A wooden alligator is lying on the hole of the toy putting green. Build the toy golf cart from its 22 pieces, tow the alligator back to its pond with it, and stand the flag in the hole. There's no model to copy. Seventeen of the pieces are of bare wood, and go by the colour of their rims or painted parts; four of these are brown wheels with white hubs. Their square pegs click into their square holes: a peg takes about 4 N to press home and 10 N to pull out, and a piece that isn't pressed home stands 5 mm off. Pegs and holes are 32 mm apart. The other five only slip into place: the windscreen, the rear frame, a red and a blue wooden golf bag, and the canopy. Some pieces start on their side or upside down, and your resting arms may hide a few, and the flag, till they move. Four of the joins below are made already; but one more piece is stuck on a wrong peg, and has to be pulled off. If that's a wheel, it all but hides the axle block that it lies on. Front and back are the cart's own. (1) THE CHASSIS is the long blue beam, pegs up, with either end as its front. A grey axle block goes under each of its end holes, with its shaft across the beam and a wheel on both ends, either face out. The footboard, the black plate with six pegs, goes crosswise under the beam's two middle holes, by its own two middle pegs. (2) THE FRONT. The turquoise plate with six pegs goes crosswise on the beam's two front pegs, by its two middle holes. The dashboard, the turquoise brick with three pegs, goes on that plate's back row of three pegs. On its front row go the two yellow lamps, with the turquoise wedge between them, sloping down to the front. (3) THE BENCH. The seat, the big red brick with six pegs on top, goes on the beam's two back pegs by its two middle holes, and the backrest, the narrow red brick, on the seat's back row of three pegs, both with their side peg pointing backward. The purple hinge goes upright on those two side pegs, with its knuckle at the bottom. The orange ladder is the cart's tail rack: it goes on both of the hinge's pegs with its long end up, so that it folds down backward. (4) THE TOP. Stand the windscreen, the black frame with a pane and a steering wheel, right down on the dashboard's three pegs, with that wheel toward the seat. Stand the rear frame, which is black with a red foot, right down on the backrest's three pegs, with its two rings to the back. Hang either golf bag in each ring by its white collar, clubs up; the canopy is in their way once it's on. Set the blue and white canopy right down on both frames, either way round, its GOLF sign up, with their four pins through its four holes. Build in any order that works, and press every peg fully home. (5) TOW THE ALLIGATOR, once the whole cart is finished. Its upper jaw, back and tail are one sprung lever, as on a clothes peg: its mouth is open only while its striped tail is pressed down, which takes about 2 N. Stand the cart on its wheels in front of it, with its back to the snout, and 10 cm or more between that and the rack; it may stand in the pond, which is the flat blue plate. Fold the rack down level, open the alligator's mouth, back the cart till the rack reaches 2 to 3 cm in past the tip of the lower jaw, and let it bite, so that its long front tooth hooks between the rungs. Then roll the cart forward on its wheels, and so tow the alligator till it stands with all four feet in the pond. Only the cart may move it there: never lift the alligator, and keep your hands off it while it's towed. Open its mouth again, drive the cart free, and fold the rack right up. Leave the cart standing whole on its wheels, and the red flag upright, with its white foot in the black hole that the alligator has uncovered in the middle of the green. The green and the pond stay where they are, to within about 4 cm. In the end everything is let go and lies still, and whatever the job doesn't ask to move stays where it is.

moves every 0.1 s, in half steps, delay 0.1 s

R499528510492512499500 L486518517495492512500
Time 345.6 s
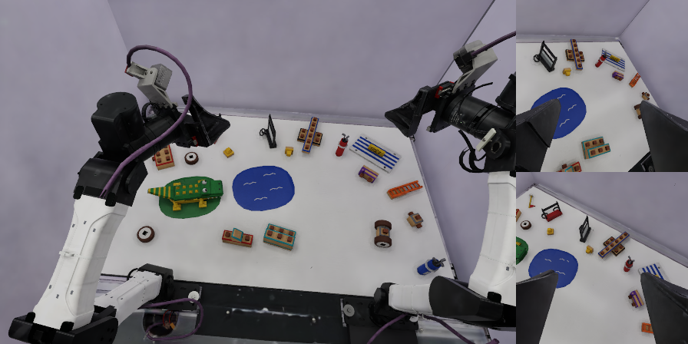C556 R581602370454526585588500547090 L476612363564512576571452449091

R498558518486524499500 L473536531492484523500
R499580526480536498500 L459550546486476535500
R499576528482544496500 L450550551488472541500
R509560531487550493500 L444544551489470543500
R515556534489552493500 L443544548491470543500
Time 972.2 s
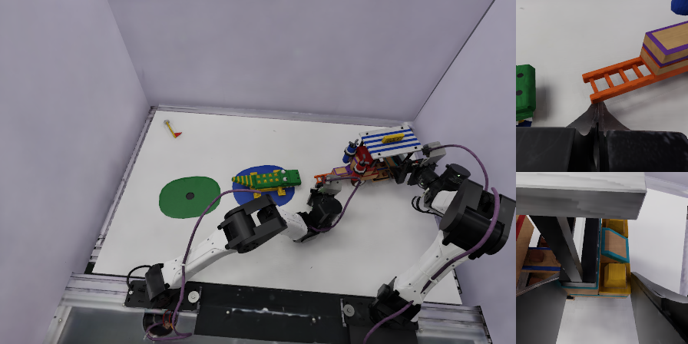C556 R631698399477527593597499524063 L557712386516511598598507483000

R522514500496514504490 L543348517505546488500
R522514500496514504490 L553356516503548490500
R522514500496514504490 L561380516502546496500
R522514500496514504490 L569396515500546498500
R522514500496514504490 L567410515500544498500
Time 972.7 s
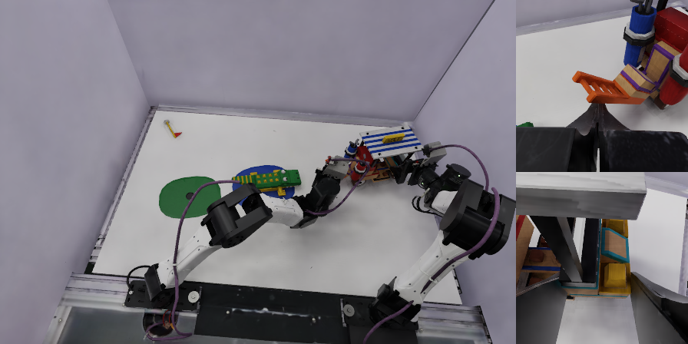C556 R632698399477527593597499524063 L566691389542508590591502458000

R522514500496514504490 L561422510500542498500
R522514500496514504490 L546440507500532500500
R522514500496514504490 L536454504500524500500
R522514500496514504490 L528466503500518500500
R522514500496514504490 L524476502500514500500
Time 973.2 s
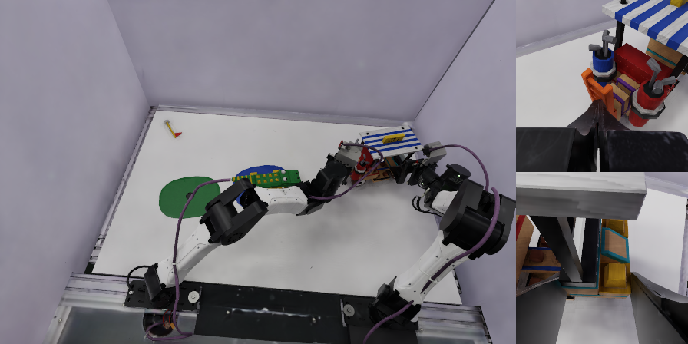C556 R632698399477527593597499524063 L575681391555508583583501444000

R522514500496514504490 L522484504500512500500
R522514500496514504490 L522490504500512500500
R522514500496514504490 L517498506500510502500
R522514500496514504490 L512504503498508502500
R520514500496514504490 L510504503498508500500
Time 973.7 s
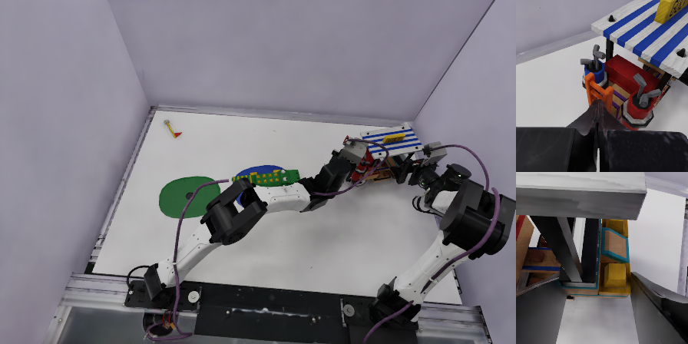C556 R632698399478527594597499524063 L577679391557508582582502442000

R518514500496512504490 L508504503498508500500
R518514500496512504490 L508504503498508500500
R518514500496512504490 L510504503498508500500
R518514500496512504490 L508504503500508498500
R516514502496512504490 L506504501500506498500
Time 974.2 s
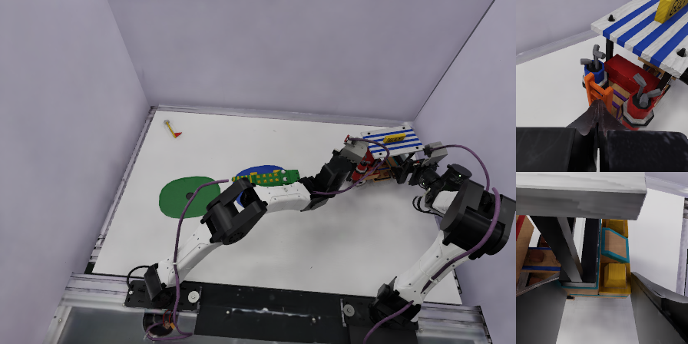C556 R633698399478527594597499523063 L578679391559508581581502441000

R512514501496510504490 L504504498
R512514501496510504490 L502504498
R512514501496510504490
R510514501496510504490
R510514501496510504490
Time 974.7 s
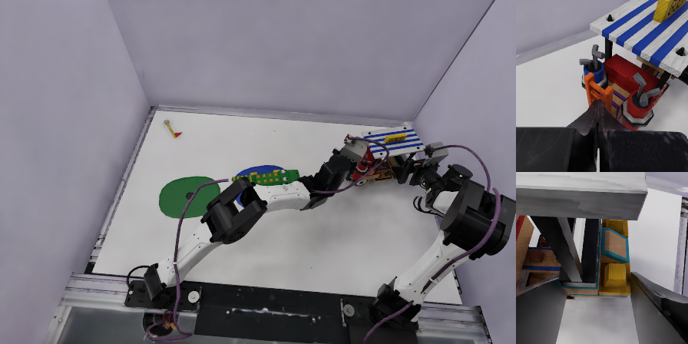C556 R633698399479527594597499522063 L578679392560508580580502440000

R510514503496510504490
R510514501496510504490
R510514501496510504490
R512514501496510504490
R510514501496510504490
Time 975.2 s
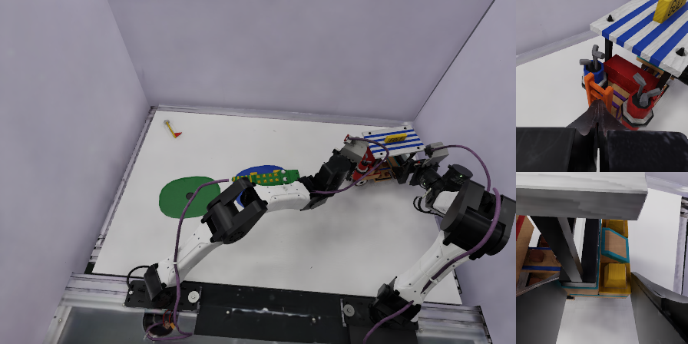C556 R633698398479527594598499522063 L578679392560507580580501440000

R506508501498506502524 L468504501498498502527
R502504500498502500524 L437506504498494502527
R500502500500500498522 L429504503496494502524
R510472515511502493500 L422474514496488498500
R516456522515504492500 L418428534501480486500
